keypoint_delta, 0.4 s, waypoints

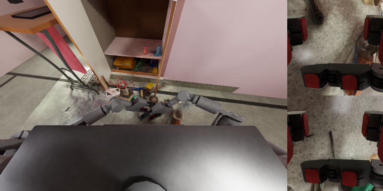R 18 832 243, -64 74 -18, -73 -67 -14, 106. L 80 832 362, 66 73 18, 73 -68 10, 106. Base. Camera 931, 0 84 54, 100 0 0

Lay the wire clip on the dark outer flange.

R500500500497497499503503501 L500500500500500500500500500 B485513500
